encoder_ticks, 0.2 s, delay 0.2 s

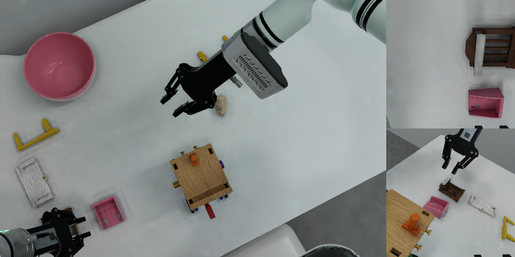R joints 52 92 -124 -35 126 71 228, 392 -43 174, 0 80 -60, 86 30 40, 25. L joints -23 -76 120 81 -93 -67 -96, 281 204 111, -1 -47 -88, 99 -11 5, 21. Camera 171 35 949, 21 -11 -97, -47 -88 0
2638,3098,639,1653,3479,2857,4647,25,1790,1185,3412,2964,987,1290,960,21

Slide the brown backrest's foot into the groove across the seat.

2638,3098,639,1653,3479,2857,4647,24,1806,1186,3420,2937,1000,1302,994,22
